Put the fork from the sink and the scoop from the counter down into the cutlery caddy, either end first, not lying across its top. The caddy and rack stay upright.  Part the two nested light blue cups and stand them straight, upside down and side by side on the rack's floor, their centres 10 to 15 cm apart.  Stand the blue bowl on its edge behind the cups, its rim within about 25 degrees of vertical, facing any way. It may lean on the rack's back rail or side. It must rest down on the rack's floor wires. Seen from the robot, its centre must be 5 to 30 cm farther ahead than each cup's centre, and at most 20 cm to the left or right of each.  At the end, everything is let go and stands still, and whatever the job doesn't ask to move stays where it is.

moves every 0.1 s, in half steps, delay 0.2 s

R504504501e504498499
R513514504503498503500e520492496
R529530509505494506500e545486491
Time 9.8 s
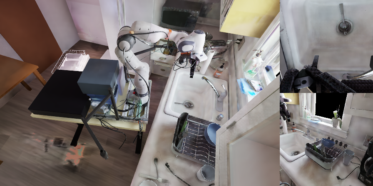C552 R604700452512599490537505593087e476624461

R548550513508490509500e574478483
R569570521514486510500e608472476
R586592526517484513500e638472471
R598614528520484517500e667476467
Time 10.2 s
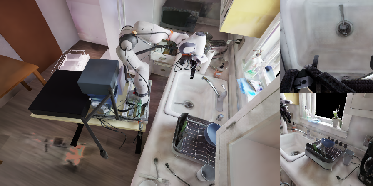C552 R607706453510599491534505594087e483623460

R604636530521484519500e692486467
R606660530521484521500e710502468
R602680529520484523500e720522471
R594698527520484523500e725542475
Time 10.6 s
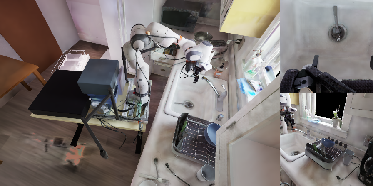C552 R618725456502600500526499596087e504621457

R583714523518486522500e723564482
R569724519516486522500e713584488
R552730516513488521500e698600494
R536728511509490517500e680612499
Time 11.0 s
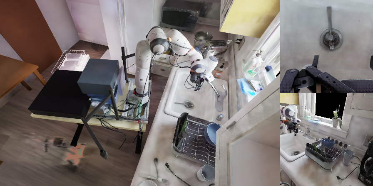C552 R627756460489599508520494598087e533627453

R521718506508490515500e660618503
R508702502506492514500e636618508
R501678498505492512500e612612509
R497650497503492509500e589600510
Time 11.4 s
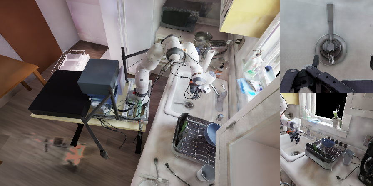C552 R628786461480597511516492598087e555639453

R499616496502494507500e565580512
R505576497e543556511
R511540497e522532509
R515514498
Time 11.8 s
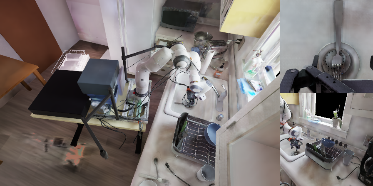C552 R624808460473596512514491599087e568652453

R517500499
R515496498
R513496500
R507498498
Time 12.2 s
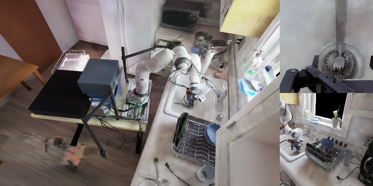C552 R624812460473595512513491599087e570656453

hold
hold
hold
hold
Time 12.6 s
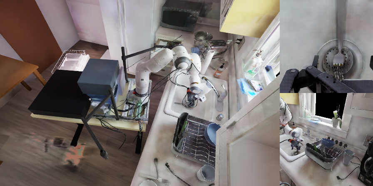C552 R626812460474596512513491599087e570656454

hold
R497514503500502500460
R494526505500502500460
R492538506500502500460
R491546508500502500460
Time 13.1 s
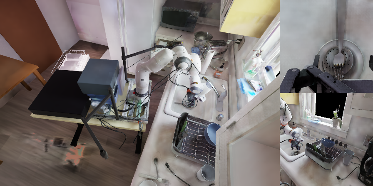C552 R625812460473596512513491599074e571657454

R493548508500502500460
R495548509501500498470
R497540510501500498481
R499534510501500498491
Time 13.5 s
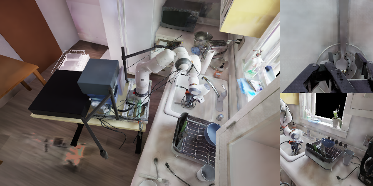C552 R623819460473595512514492599033e573660454

R501526511
R503522509
R503514509
R504510507
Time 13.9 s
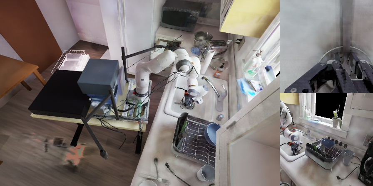C552 R622822461473596511514492599024e574662455

R501510509
R501510509
R501510509
R502508507
R500508506501502498477
R499508504500502500477
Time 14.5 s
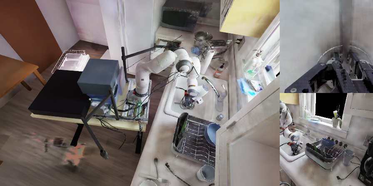C552 R623823461474596512513492599024e575663455

R496506501502502501479
R496500499501502502490
R496500499501502502490
R496500499499500502490
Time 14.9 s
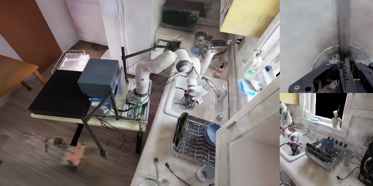C552 R623824462474596512514491599010e575664455

R496500499
R496500499
R496500499
R496500499
R496452499
R496404499
R496362499
R497328497
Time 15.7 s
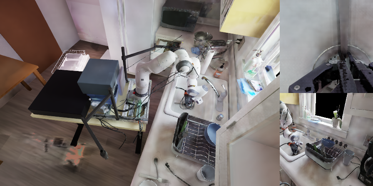C552 R623823462474596513514491599010e573661455

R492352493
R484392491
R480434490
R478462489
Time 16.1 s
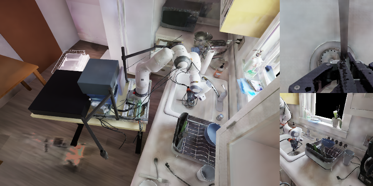C552 R625806463474595514514489598003e568653454

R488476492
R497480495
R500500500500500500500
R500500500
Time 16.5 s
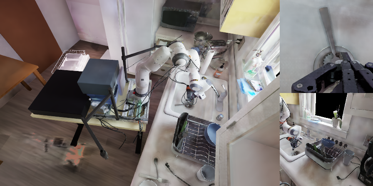C552 R622803462473596512514491599000e565649455

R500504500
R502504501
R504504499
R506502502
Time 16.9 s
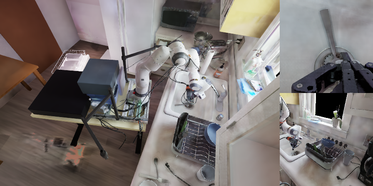C552 R621802462473595512514492599000e564648455

R506502502
R506502502
R506502502
R508524500497486491514
R513546500494472479511
R515570498490460472519
R508584500489456467509
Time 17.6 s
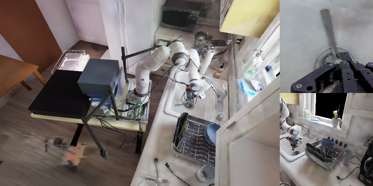C552 R622803461474596511512492599008e564648455

R504570501491466476508
R502562499493474483500
R506552495496482486500
R509548492497486489500
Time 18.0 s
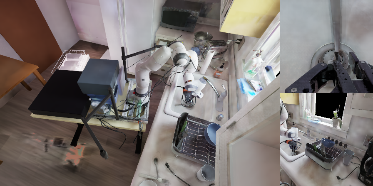C552 R622813462485599502493496600022e567652458

R504546493499490491500
R504544495498492493500
R506534495499494496500
R507532496499494496500
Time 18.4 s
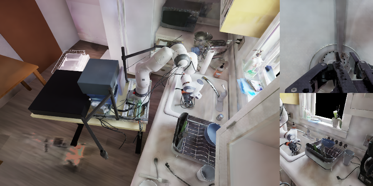C552 R622817462487599501490497599022e569655459

R511530497500494494500
R513530498500494494500
R511532497500494494500
R511534499499494496500
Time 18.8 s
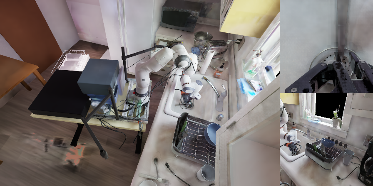C552 R621820461487599501489498599022e571657459

R513530500499494496500
R513528500499494496500
R515522500500496494500
R513520500500496494500
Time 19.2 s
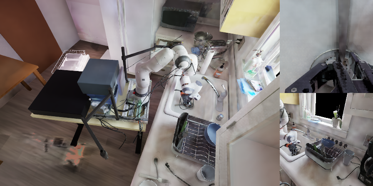C552 R621822461487599501489498599022e571658459

R513518500500496494500
R513516500500496494500
R510516501499496496500
R506512500
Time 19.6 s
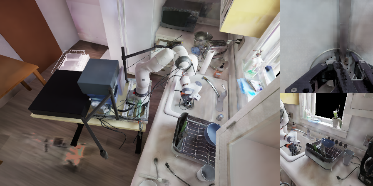C552 R622823461489599501489498599022e572659459

R504508501500498500478
R502508501500498500478
R500508500500500500481
R498506499500500500490
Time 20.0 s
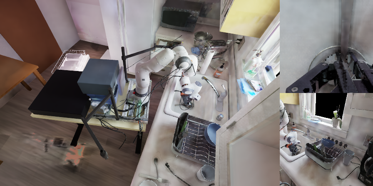C552 R623823461490599501487498599011e572660459

R496506499500500500490
R496506499500500500490
R496506499
R496506499
R496506499
R496506499
R496506499
R496506499
R496506499
R494506498
R494506498
R494506498
R494506498
R494506498
R494506498
R494506498
R494506498
R494506498
R494506498
R494506498499500502514
R494506498499500502511
R494506498499500502511
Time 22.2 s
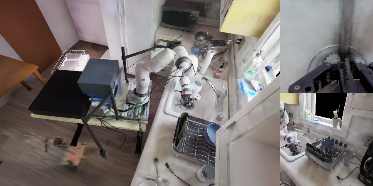C552 R623823461490600501487498599010e573660459

R492504500
R489502503
R487500502
R487500502
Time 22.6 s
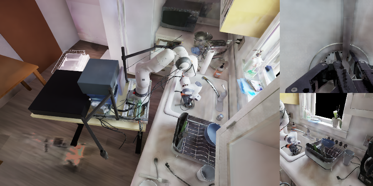C552 R624824461491600500487498599021e573661459

R487500502
R487500502
R487500502
R487500502
R483498501
R477494501
R475494501
R475494501
R475496501
R475498501
R475500501
R475500501
R475500501
R475500501
R475500501
R475500501501500502479
R475500501501500502479
R475500501501500502482
R478500497499500502490
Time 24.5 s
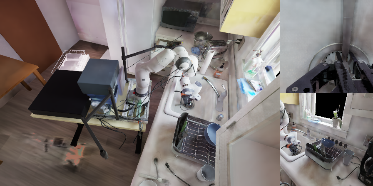C552 R624824461491600501487498599011e573661459

R478500497499500502490
R478500497499500504490
R478500497
R478500497
R478500497
R478500497
R478500497
R478500497
R478500497
R478500497
R478500497
R478500497
R478500497
R478500497
R478500497
R478500497
R478500497
R478500497
R478500497
R478500497501500504514
R478500497501500504514
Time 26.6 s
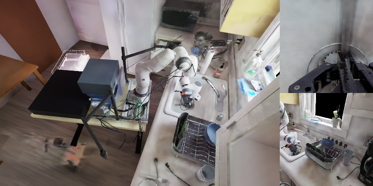C552 R624824462491600500487498599011e573661459

R478500497501500504514
R477500501
R475500507
R475500507
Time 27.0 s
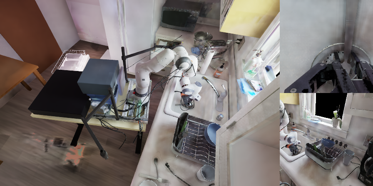C552 R624824460491600500487499599025e573660459

R475500507
R475500507
R475500507
R475500507
R475500507
R481484507502500507500
R488466507505500512500
R494450506505500516500
R503434505507500519500
R511440504507500512500
R527446502505500504500
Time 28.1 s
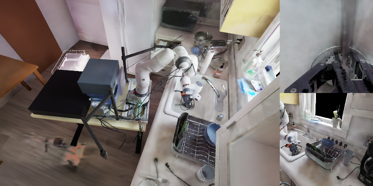C552 R622823461485599500487498599025e572660459

R529456501
R529462501505502497500
R529464501506502495500
R530464499506502495500
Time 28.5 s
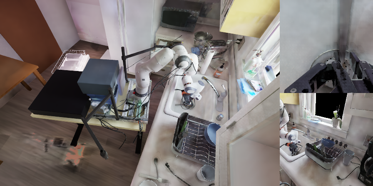C552 R620820461480598501486497599025e571657459

R525468499
R517476499
R508488500
hold
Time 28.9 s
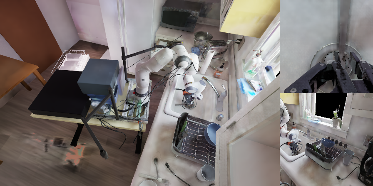C552 R624816461482598503487495599025e570656457

R497506503
R495506503
R496506501
R496506501
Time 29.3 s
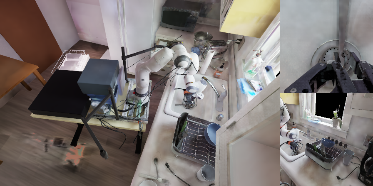C552 R624815461482598503487494599025e569655456

R498506499
R498506499
R500506500
R500504500
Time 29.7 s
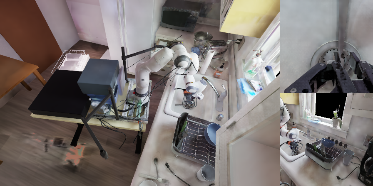C552 R624815461482598503487494599025e570655456

R502504501
R504502501
R504502499
R504502499
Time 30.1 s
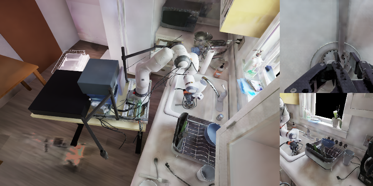C552 R624815461482598504487494599025e570656456

R504502499
R504502499
R504502499
R506514500503500503500
R506524500506502508500
R506524500506502508500
R502528499504502507500
R500526500504500507500
R497522503505500506500
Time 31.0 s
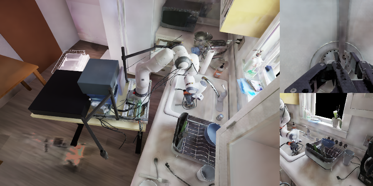C552 R624818461481598504488493599025e571657456

R497514503505500506500
R499512504
R499512504
R499510504
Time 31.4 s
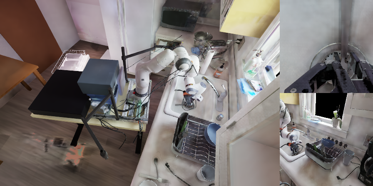C552 R624822461480598505488493599025e573660456

R499510504
R499512504
R501508504
R503506503
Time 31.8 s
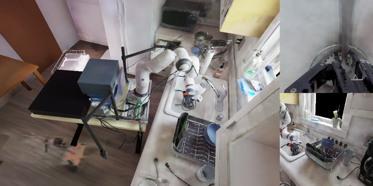C552 R623823461479598505488493599025e574662456

R503504503
R503502503
R503502503
R501502504
R501502502504500501476
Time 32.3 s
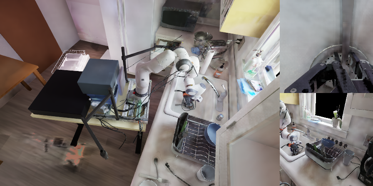C552 R623824461479598505488493599025e574662456

R499500502502500501476
R499500502500500500479
R498498501499500502489
R498498501499500502490
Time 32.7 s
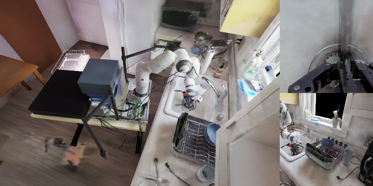C552 R623824461479598507489491599011e574663455

R498498499499500502490
hold
hold
hold
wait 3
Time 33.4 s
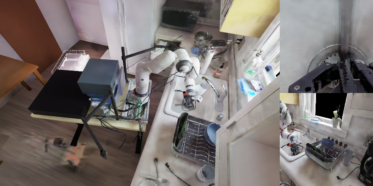C552 R623824462478597507489491599011e574663455

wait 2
R501450498
R501402498
R499362498
R494338498
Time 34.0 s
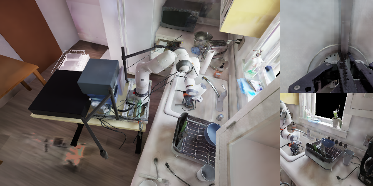C552 R624822462478597507489490599011e572660455

R485372495
R475416494
R471460493
R473486492
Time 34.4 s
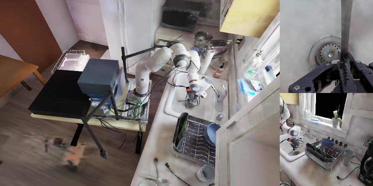C552 R627803462478597508488489599011e566651455

R479494494
R485494493
R491490495
R497490497
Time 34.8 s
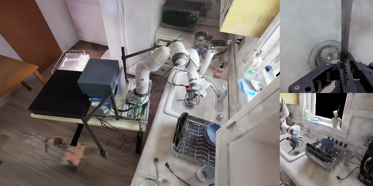C552 R624803462477597507489490599011e564648455

R501490498
R502494499
hold
R502504501
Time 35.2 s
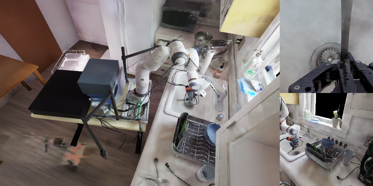C552 R623801461477597507489491599011e563647455

R502506501
R502506499
R502504499
R502504499
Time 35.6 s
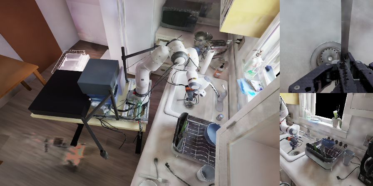C552 R623801461478597506489491599011e562646455

R502504501
R502504501
R502504501
R499468491496504499490
R493432481492510498490
R482394457483522495490
R464364439476532495490
R447358427471540493490
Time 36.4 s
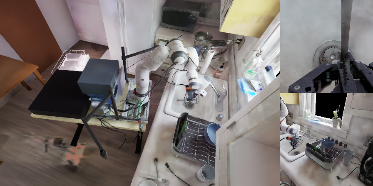C552 R624797458481598503493495600011e559643455

R437362426471544493490
R432376427469544491490
R432388429469544491490
R434396428470544489490
